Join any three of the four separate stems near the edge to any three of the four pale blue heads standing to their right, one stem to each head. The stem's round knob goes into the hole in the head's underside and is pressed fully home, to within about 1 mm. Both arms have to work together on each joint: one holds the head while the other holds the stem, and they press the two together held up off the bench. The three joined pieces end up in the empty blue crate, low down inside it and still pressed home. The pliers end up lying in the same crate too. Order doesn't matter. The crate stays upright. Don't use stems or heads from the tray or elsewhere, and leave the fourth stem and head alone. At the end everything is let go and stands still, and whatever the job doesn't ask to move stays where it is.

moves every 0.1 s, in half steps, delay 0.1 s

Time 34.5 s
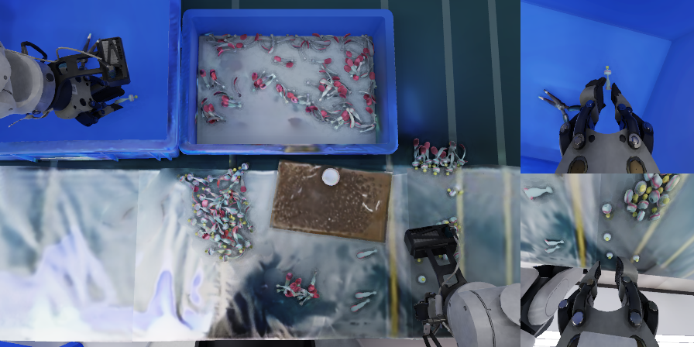C581 R563717236498600501599501517026e624623198 L431721317548587513527500404008e388626243

L504502498e500490504
hold
hold
hold
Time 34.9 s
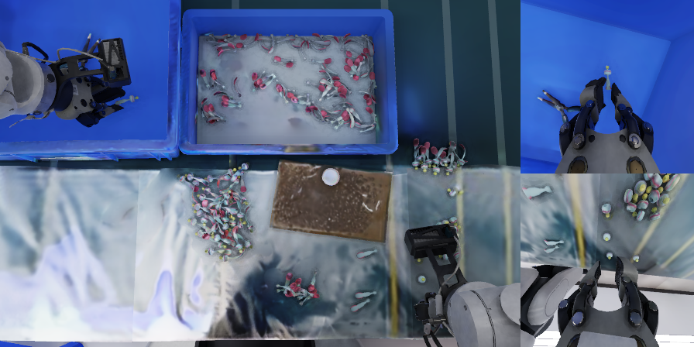C581 R563717236498600501599501517026e624623198 L431721317548587513527499404008e388625244

hold
hold
hold
hold
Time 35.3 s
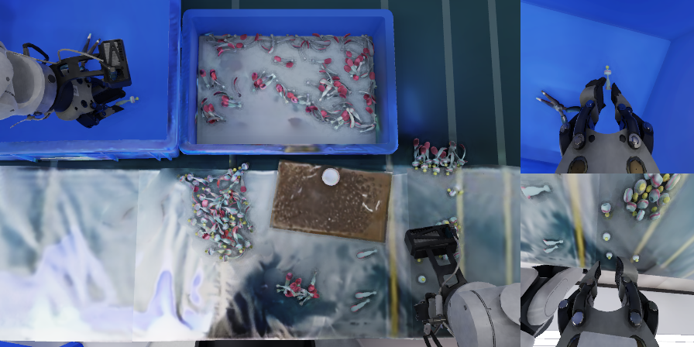C581 R563717236499600501599501517026e624623198 L431721317548587513527499404008e388625244

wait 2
R502510500 L500500500500500500514
R502520500 L500500500500500500513
R500526498 L500500500500500500511
R498526496
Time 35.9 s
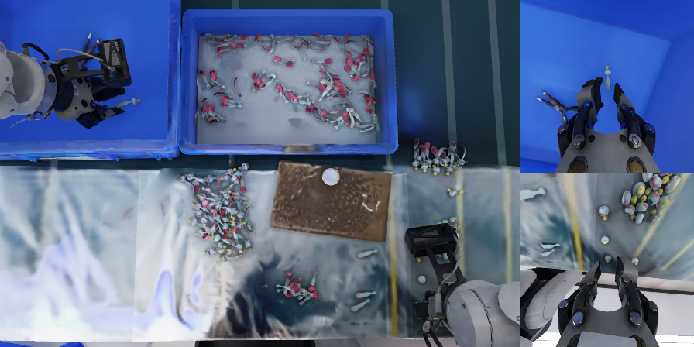C581 R564720236499600501599501517026e624625198 L431721317548587513527499404019e388624244

R498520496 L504470498
R498514496 L508440494500498502500e469456490
R498508496 L502446500e476460493
R498504496 L500448496
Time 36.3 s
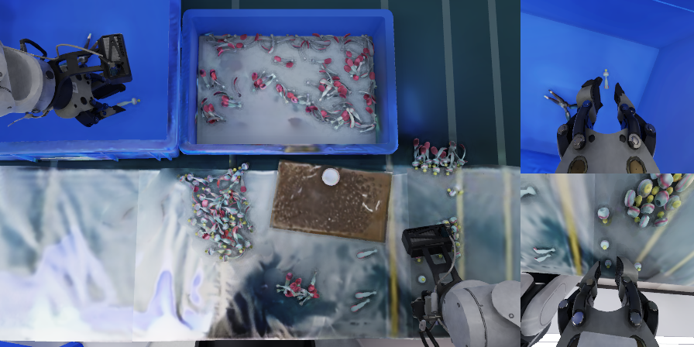C581 R564723236499600501599501517026e623627197 L433714316548587513528499404020e385620243

L499442490
R500502498 L504424494
L502448498
R500502500500500500475 L504450498500498502500
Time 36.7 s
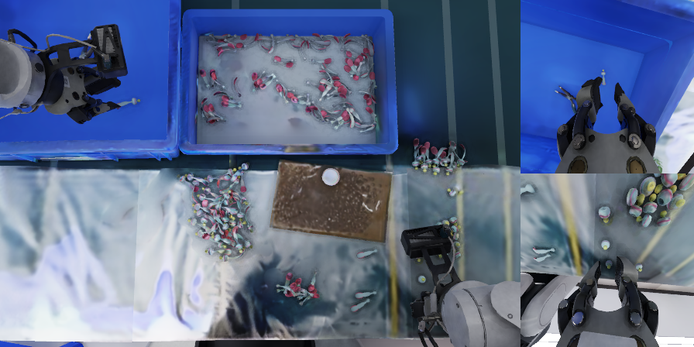C581 R563723236499600501599501517026e623627197 L434703315547587513528499404020e381614240

R500500500500500500475 L506440492
R500500500500500500486 L510424493
R500500500500500500492 L506450498
R500500500500500500492 L515458487502498504500
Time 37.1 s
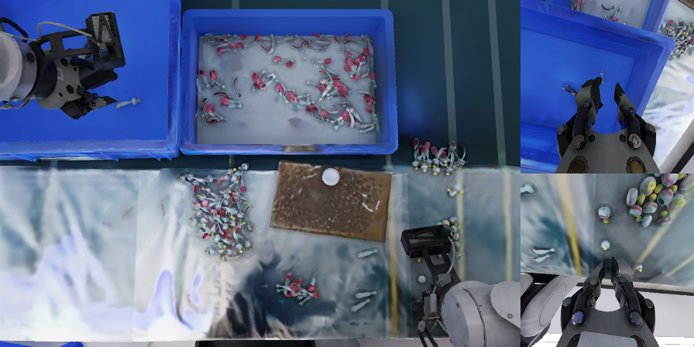C581 R563724236499600501599501517010e623627197 L436691313547588513528499404020e378609238

R500500500500500500492 L527456472498496506500
L527460476
Re499506490 L529476474500498502500
Re499506488 L538486464500496504500
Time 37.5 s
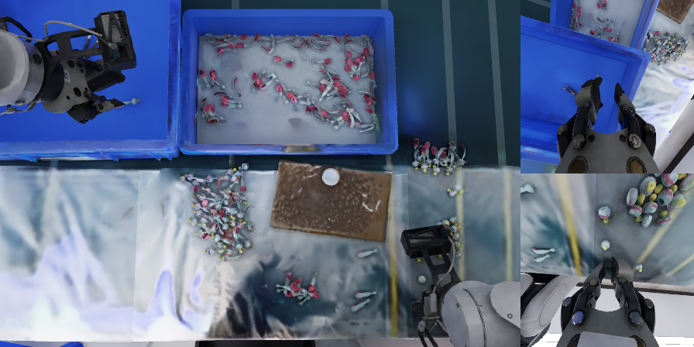C581 R564724236499600501599501517010e623627197 L441684309544589513531499405020e376606236

L551492451498498504500
L551500451496498506500
R502472504500500502492 L549506451496496506500
R502444504500500504492 L553506451
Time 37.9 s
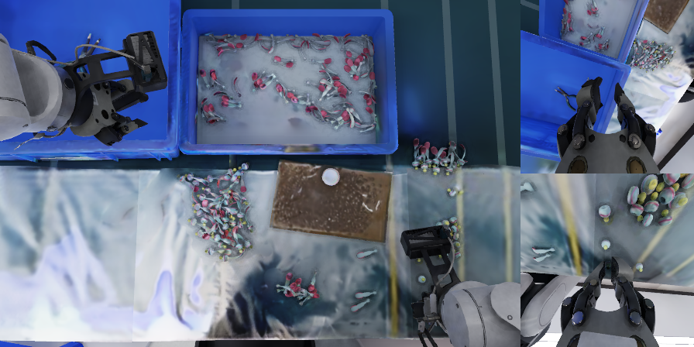C581 R563723235498600500599502517010e623626197 L451683301541590514534499406020e376605236

R511440517501502518492 L555506449498498504500
R518452527500504530492 L553510449496498506500
R536466534500504530492 L555512449496500504500
R538474532498504530492 L553512449496498504500e515524515
